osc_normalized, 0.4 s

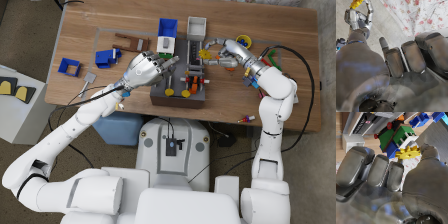R 483 -76 312, -6 77 -64, -98 9 19, 44, tips -65 -134 237, -63 -192 239, -29 -143 139, -8 -144 134, 11 -149 126. L 407 44 390, 65 -62 -44, 41 -20 89, 26, tips -63 149 220, -62 183 221, -33 153 124, -12 156 120, 8 161 112. Camera 107 43 1037, 20 2 -98, 8 -100 0

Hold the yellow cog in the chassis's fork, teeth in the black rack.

[-0.106, 0.150, 0.170, 0.107, 0.020, 0.272, 1.00, 0.000, 0.000, 0.000, 0.000, 0.000, 0.000, 0.000, 0.000, 0.000, 0.000, 0.000, 0.000, 0.000, 0.000, 0.000, 0.000, 0.000, 0.000, 0.000, 0.000, 0.000, 0.41, 0.000, 0.000, 0.000, 0.000, 0.000, 0.000, 0.000, 0.000, 0.000, 0.000, 0.000, 0.000, 0.000, 0.000, 0.000]
